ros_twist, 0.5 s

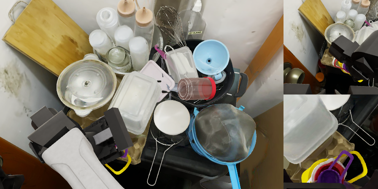R 257 163 142, 45 -25 -86, -74 -64 -21, 52. L 116 231 329, 78 20 -60, 25 -97 0, 18. Camera 125 -6 729, 48 15 -86, 28 -96 -1

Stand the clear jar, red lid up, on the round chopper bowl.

right_twist: {linear: {x: 0.035, y: -0.130, z: 0.186}, angular: {x: 0.39, y: -0.06, z: -0.06}}
right_gripper: {position: 0.074}
left_twist: {linear: {x: 0.000, y: 0.000, z: 0.000}, angular: {x: 0.00, y: 0.00, z: 0.00}}
left_gripper: {position: 0.018}
